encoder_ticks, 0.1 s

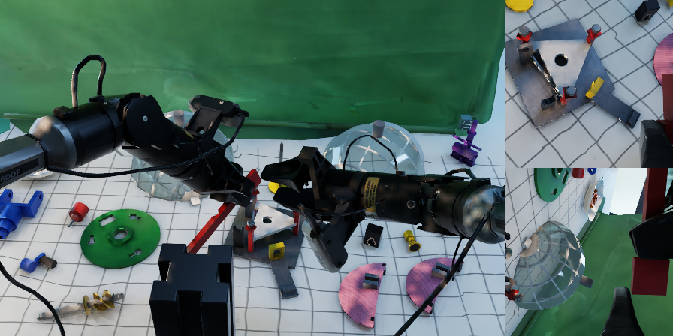R joints 17 87 -48 -77 -45 -49, 333 -37 217, 43 85 -29, -11 37 92, 45. L joints -33 92 -76 -22 43 14, 337 16 198, 35 -52 -78, -61 -75 23, 12. Camera -228 -36 718, 76 5 -64, 6 -100 0
2243,3040,1500,1169,1536,1489,45,1675,3100,1184,1793,2535,2206,12

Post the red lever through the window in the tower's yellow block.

2275,3078,1478,1220,1558,1467,44,1675,3100,1184,1793,2535,2206,0
